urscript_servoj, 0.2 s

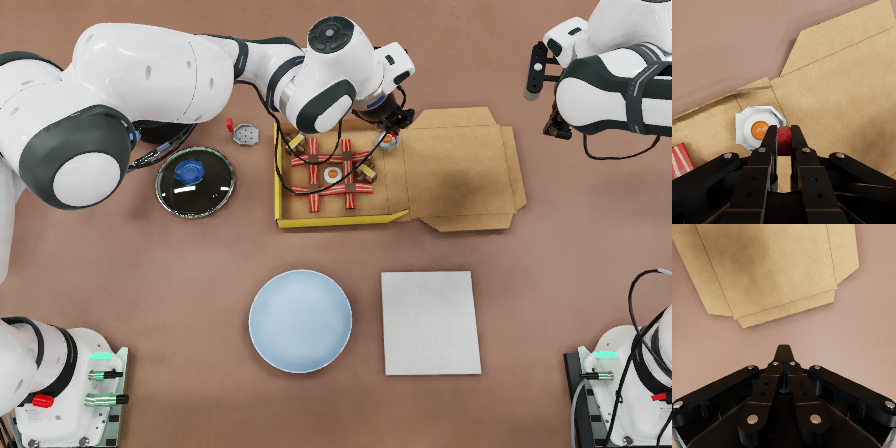R joints 2 -10 19 -147 4 138 -59, 412 -377 176, 2 -1 -100, 97 -24 2, 0. L joints -38 44 -16 -94 5 156 -32, 472 -91 90, 11 -35 -93, -36 -89 29, 12. Camera -108 16 1032, 36 1 -93, 0 -100 -1
servoj([0.0278, -0.1820, 0.3249, -2.5689, 0.0718, 2.4016, -1.0314]) # right
rq_move(255) # right
servoj([-0.6684, 0.7623, -0.2815, -1.6353, 0.0866, 2.7190, -0.5645]) # left
rq_move(219) # left

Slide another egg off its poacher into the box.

servoj([-0.5462, 0.7261, -0.3917, -1.7416, 0.0154, 2.7879, -0.4668]) # left
rq_move(255) # left
